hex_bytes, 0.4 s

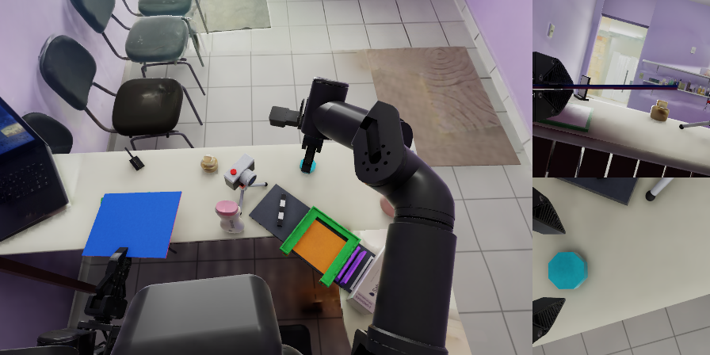R 132 866 493, 0 100 0, 28 0 96, 72. L -381 853 202, 10 3 99, 25 97 -6, 5. Camera 919, 0 89 45, 100 0 0

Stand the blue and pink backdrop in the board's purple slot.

8008008008008008004C4B2E59569C6AA9E3402FFF
